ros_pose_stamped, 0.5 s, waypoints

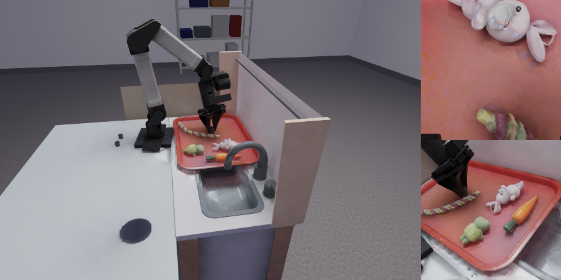R 231 24 27, 22 -39 -90, -90 -43 -4, 24. Camera 193 -913 524, 3 86 -51, 100 -4 0
pose: {position: {x: 0.2314, y: 0.0243, z: 0.0270}, orientation: {x: 0.820, y: -0.524, z: 0.202, w: 0.107}}
gripper: {position: 0.0240}

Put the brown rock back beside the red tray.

pose: {position: {x: 0.2433, y: 0.0261, z: 0.0395}, orientation: {x: 0.817, y: -0.526, z: 0.215, w: 0.099}}
gripper: {position: 0.0000}
